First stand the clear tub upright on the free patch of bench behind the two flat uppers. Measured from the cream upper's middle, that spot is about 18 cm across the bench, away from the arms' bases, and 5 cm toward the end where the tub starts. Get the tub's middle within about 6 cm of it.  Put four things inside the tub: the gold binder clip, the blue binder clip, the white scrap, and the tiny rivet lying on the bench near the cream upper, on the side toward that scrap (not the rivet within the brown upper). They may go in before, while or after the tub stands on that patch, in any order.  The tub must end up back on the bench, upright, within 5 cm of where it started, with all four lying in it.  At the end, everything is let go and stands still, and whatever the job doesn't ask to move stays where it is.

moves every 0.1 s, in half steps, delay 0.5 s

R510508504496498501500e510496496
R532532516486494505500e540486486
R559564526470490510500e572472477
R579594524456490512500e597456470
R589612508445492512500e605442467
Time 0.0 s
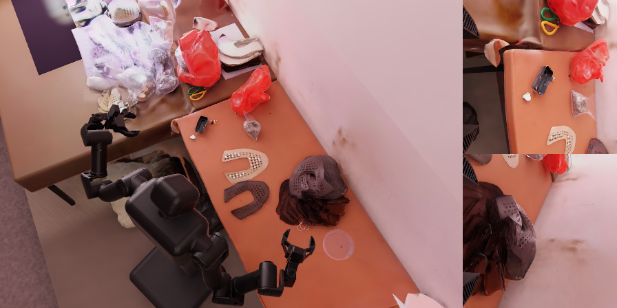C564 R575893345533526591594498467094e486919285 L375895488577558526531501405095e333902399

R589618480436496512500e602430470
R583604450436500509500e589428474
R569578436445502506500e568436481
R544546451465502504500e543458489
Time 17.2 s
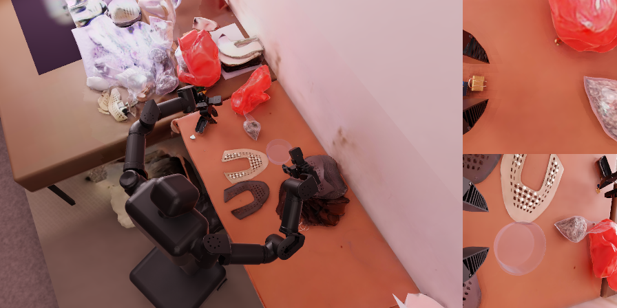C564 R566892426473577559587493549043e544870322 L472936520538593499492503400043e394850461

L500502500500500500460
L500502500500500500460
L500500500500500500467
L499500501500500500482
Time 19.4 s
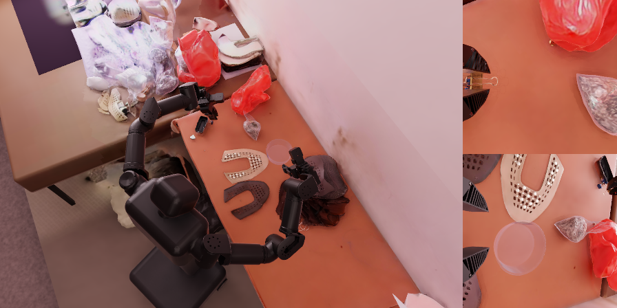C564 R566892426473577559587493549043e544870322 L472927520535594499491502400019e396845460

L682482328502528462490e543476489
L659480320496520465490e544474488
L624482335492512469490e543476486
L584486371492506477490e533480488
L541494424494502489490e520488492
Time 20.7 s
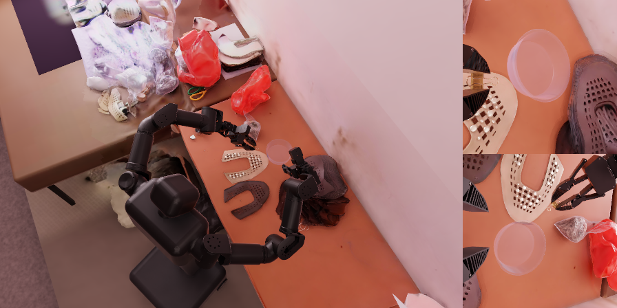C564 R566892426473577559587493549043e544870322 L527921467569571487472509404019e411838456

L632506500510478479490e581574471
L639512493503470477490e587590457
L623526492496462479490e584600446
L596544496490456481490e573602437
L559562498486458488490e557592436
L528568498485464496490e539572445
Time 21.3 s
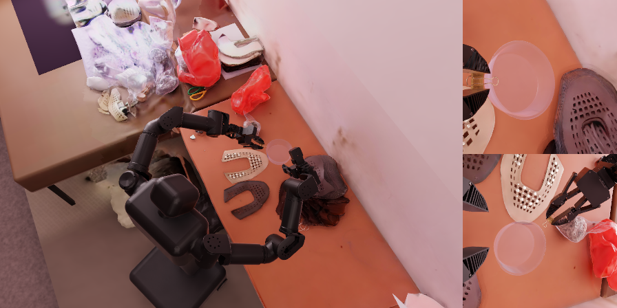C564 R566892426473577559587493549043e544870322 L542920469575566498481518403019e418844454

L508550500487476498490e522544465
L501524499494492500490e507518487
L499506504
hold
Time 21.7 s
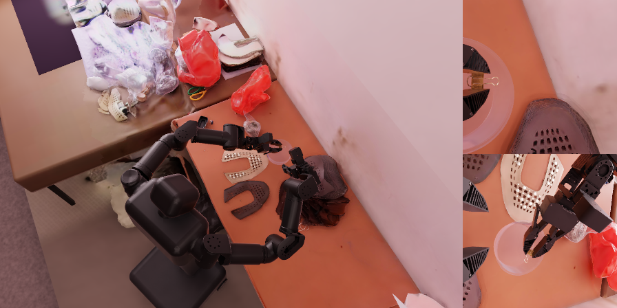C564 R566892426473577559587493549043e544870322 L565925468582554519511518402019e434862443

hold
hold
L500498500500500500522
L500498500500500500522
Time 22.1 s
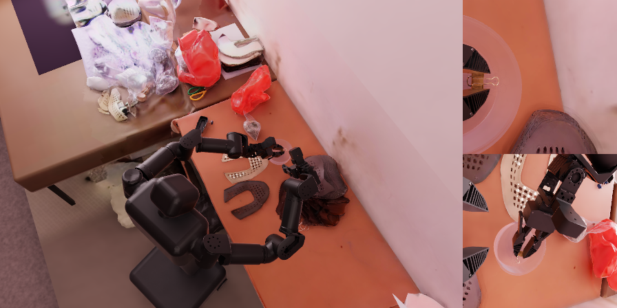C564 R566892426473577559587493549043e544870322 L567933468579555527524511404019e439871437

L500500500500500500519
L500500500500500500508
hold
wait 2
L503486503497496494500e496498504
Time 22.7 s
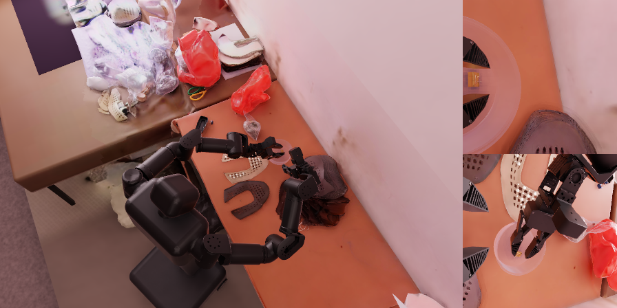C564 R566892426473577559587493549043e544870322 L567933468580554527524511404035e439871437

L508446511492488483500e486494517
L511394528483478469500e470486532
L502342548475466454500e457480545
L481310566467456449500e444474552
L448300579457448447500e436470554
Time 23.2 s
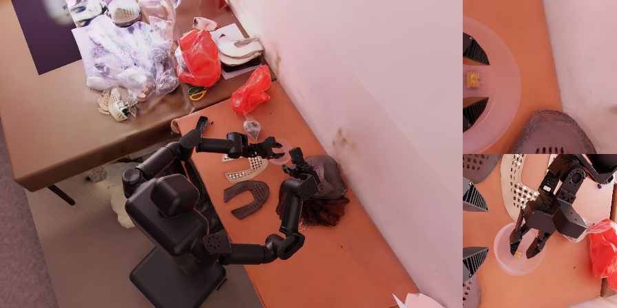C564 R566892426473577559587493549043e544870322 L568932468580554527525511404039e438870437

L415304585451444450500e429466553
L389330578447446457500e424466548
L375362561444452465500e423468541
L375398535447460474500e426470533
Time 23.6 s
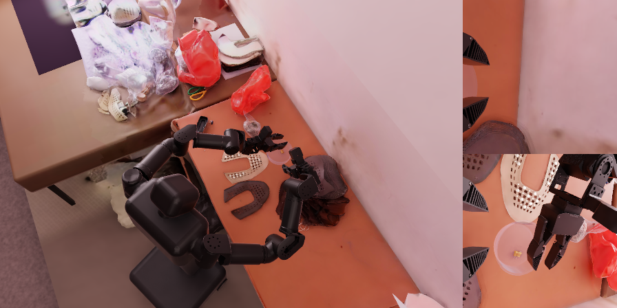C564 R566892426473577559587493549043e544870322 L567909476584538538545488411039e432868444

L388428517454470481500e436474526
L414454500465480490500e450480518
L448474498479490495500e470488510
L482488496492498497500e487496504
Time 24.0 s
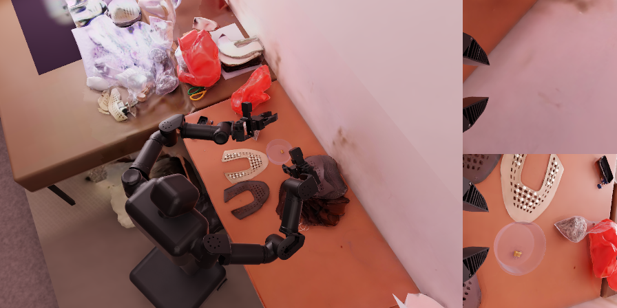C564 R566892426473577559587493549043e544870322 L547874494574530560564443449039e418862454

L494496500
hold
hold
hold
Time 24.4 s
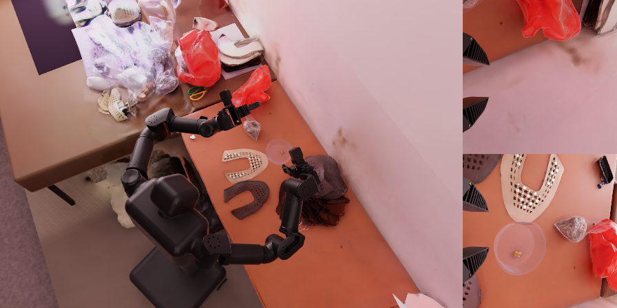C564 R566892426473577559587493549043e544870322 L527861498565542563564425483039e406857458

L488514517494492500500e499504501
L458556557475476502500e494512500
L417614604448456504500e492524500
L372664624426438505500e484534498
L337698611414428506500e482538498
L319712573411424506500e480540497
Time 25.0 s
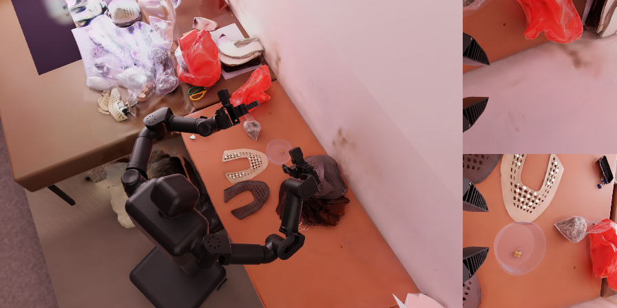C564 R566892426473577559587493549043e544870322 L525861498565543563563424487039e405857459

L321700529412424504500e479540495
L345672492421432505500e483536494
L382626476438446502500e487526496
L430574479462466501500e492516497
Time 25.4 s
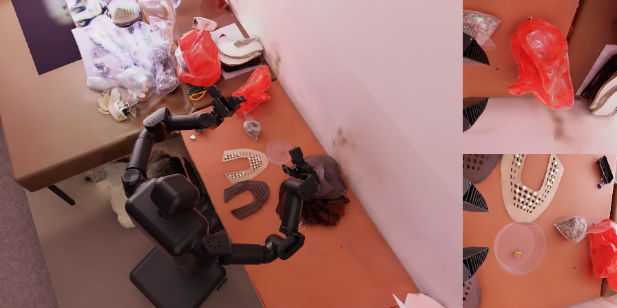C564 R566892426473577559587493549043e544870322 L505887516542571557561432541039e403862459

L473528493486486500500e499506499
L496506499
hold
hold
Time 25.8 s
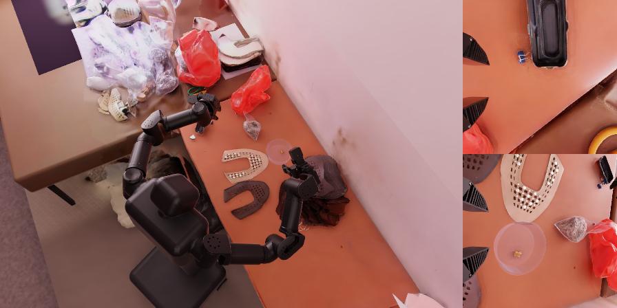C564 R566892426473577559587493549043e544870322 L472924520519596519526476593039e399868458

hold
L501520501499500501500e507504499
L504552501494500500500e518510493
L506562497493500501500e523514492
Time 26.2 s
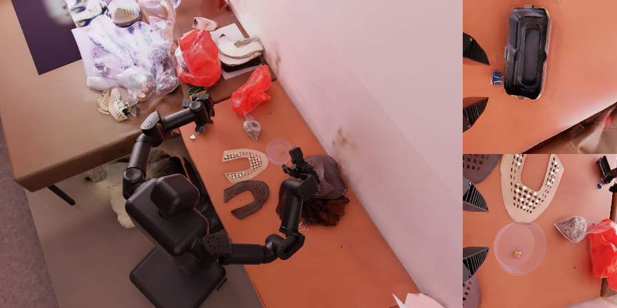C564 R566892426473577559587493549043e544870322 L466930518518598510516487598039e398870457

L500538497e514508495
L501510499
hold
hold
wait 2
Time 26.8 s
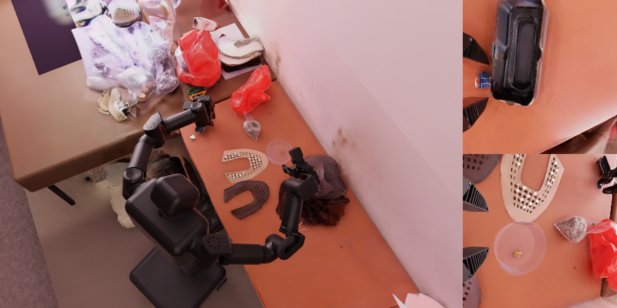C564 R566892426473577559587493549043e544870322 L466939518518598507516490598039e401872457

L503500500500500500460
L503500500500500500460
L501500499500500500471
L500502500500500500482
L500502500500500500482
L500502500500500500482
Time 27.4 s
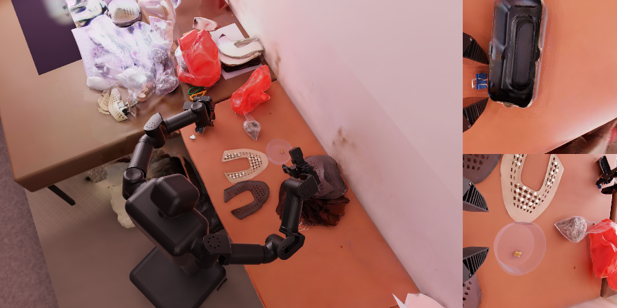C564 R566892426473577559587493549043e544870322 L466939518517598507516491598034e401872457

L500490497
L500478497
L499468501
L497466506e500502500
L499468504e501504499
L504474496
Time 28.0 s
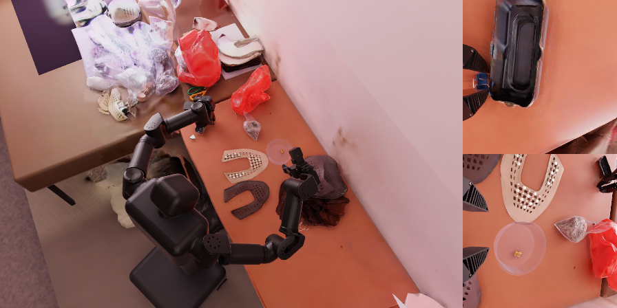C564 R566892426473577559587493549043e544870322 L467939518517598507516491598018e401872457

L503472497
L501466501
L497480503
L497492503
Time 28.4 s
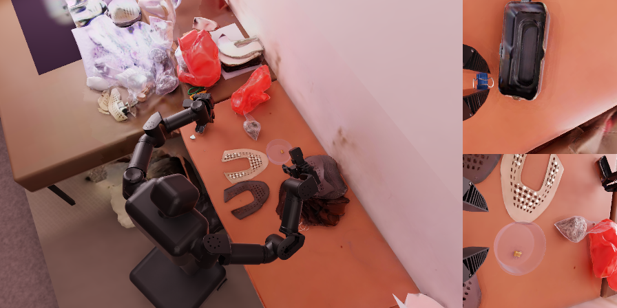C564 R566892426473577559587493549043e544870322 L466933518517598507516490598018e401871457

L496498501
hold
hold
hold
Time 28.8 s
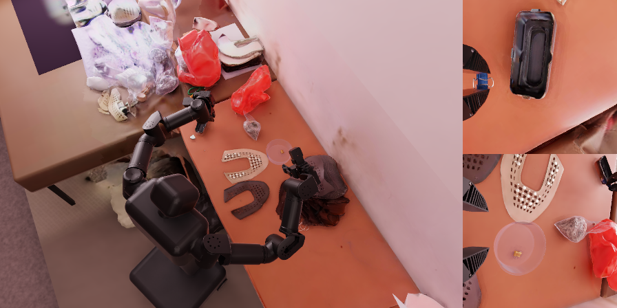C564 R566892426473577559587493549043e544870322 L467928518518598506516491598018e401869457

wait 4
L527474510513510499490e506492500
L596402530547538496490e518474502
L683306528584572491490e534448503
L745228479608592487490e541430502
L655322467567558491490e525454500
L641330424562556492490e523456497
L650308399578564491490e521450496
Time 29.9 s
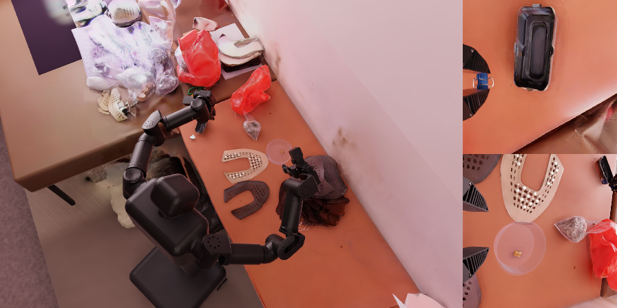C564 R566892426473577559587493549043e544870322 L470923521518597515522481596018e402867458

L633330382561556491490e523452495
L549436444524522499490e510480499
L509494489504504501490
L503502497
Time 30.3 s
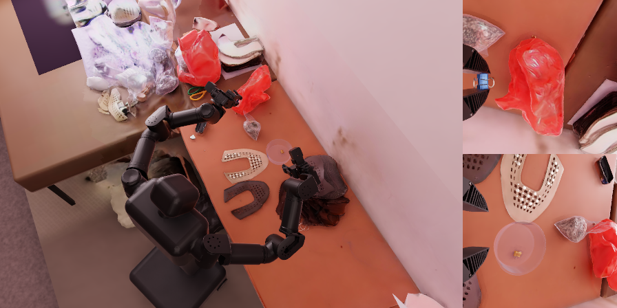C564 R566892426473577559587493549043e544870322 L507881519541574553557433549018e408857458

L503502497
L503502497
L503502497
L503502497
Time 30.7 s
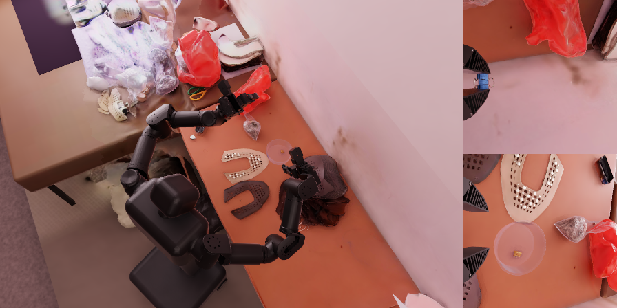C564 R566892426473577559587493549043e544870322 L526856504560553560562422507018e411851457

hold
L510508499504502501490e504504499
L535526496513510504490e517510495
L569554488524520510490e534518486
L595586474534530517490e550526479
L612616455539540523490e560534473
L615646432541548527490e566538464
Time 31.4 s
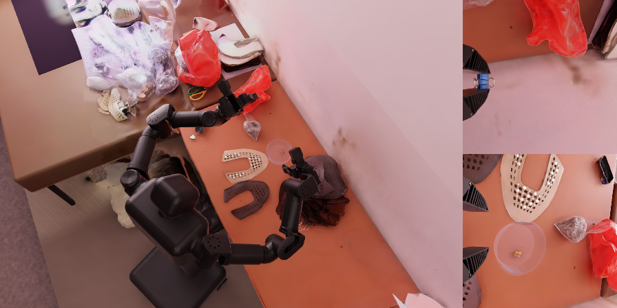C564 R566892426473577559587493549043e544870322 L526856504560552560562422506018e412851457

L606672411538554533490e567540457
L588690395533556537490e563540453
L559696392529556539490e559538451
L531688397524552539490e549534453
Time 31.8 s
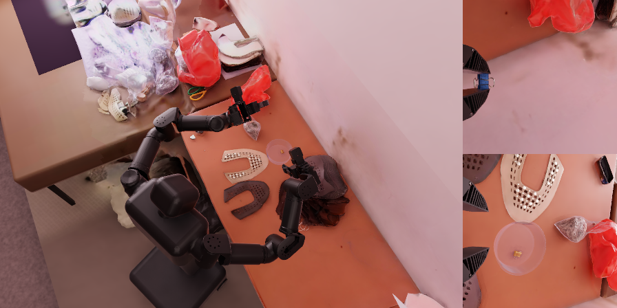C564 R566892426473577559587493549043e544870322 L543867500568545558566428478018e419855454

L507664415517544534490e539530459
L494624436512532527490e527522468
L488574467507518516490e514512480
L494528489501508507490e504504493
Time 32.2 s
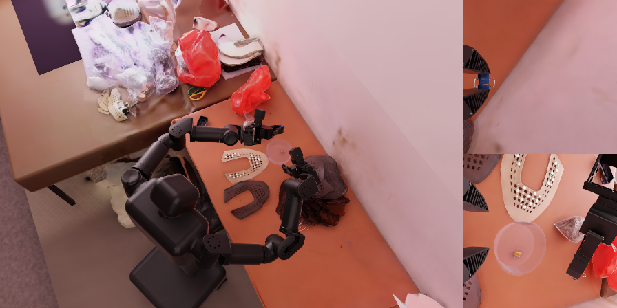C564 R566892426473577559587493549043e544870322 L565901480578548540561455435018e432862445

L499506501
hold
hold
hold
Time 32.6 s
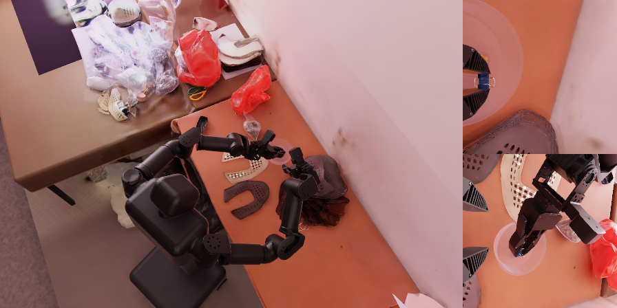C564 R566892426473577559587493549043e544870322 L567930463576561524546475415018e439867438

hold
L500498500500500500528
L500498500500500500528
L500498500500500500524
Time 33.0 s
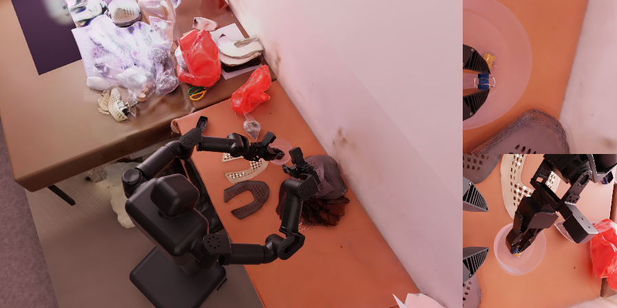C564 R566892426473577559587493549043e544870322 L566933462575562522545477414018e440868437

L500498500501500499510
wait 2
L497502506
L499502504
hold
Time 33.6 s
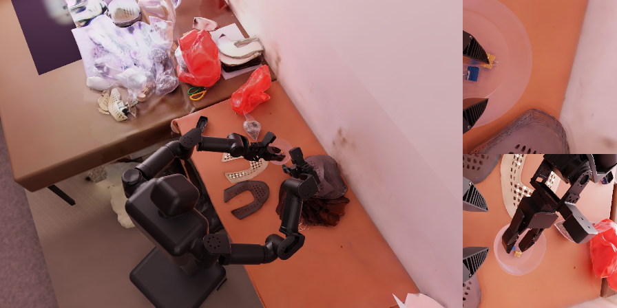C564 R566892426473577559587493549043e544870322 L566932462575562522545477414043e440868437

hold
hold
L496494501501502501500e499492504
L487478496504510507500e491470517
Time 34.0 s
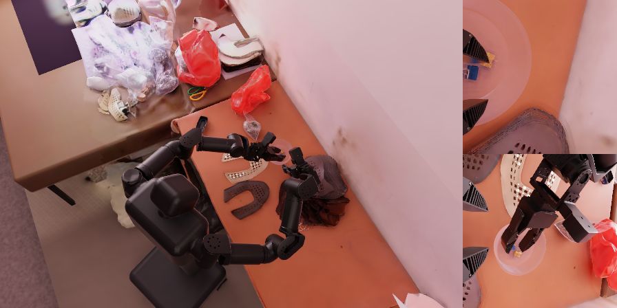C564 R566892426473577559587493549043e544870322 L566932462575562522545477414044e439868437

L470458493508518514500e483440531
L446444494512524521500e470414543
L411446497514528528500e454392547
L374452503512528536500e440378544
L336462512512524544500e427372537
L309470513508518545500e416376526
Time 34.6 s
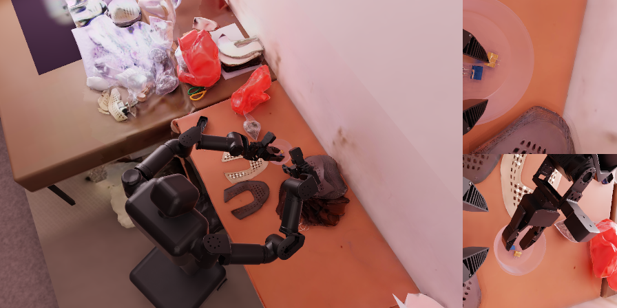C564 R566892426473577559587493549043e544870322 L564930461574565520542480411044e438863440

L295474507502512545500e409384516
L295478499497506542500e412400504
L321478491495504535500e419420498
L360482488494502525500e436444495
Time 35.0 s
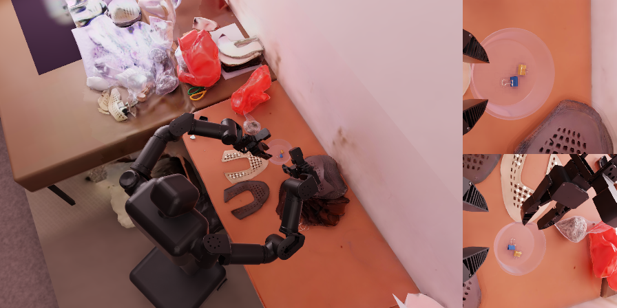C564 R566892426473577559587493549043e544870322 L543922460560579512527494404044e428843448

L414488489496500515500e459466495
L463494497498500507500e483486497
L492496497
hold
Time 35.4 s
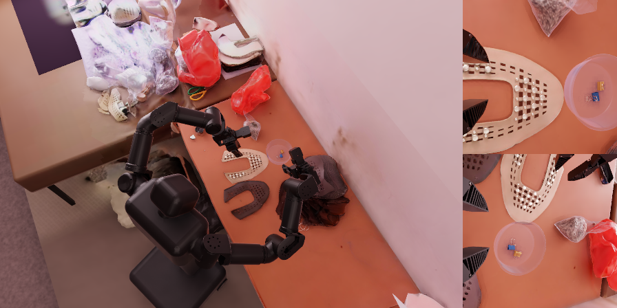C564 R566892426473577559587493549043e544870322 L502918459533594507520500402044e412822451

hold
hold
L481510518500494503500e494500503
L435536566497482511500e484506507
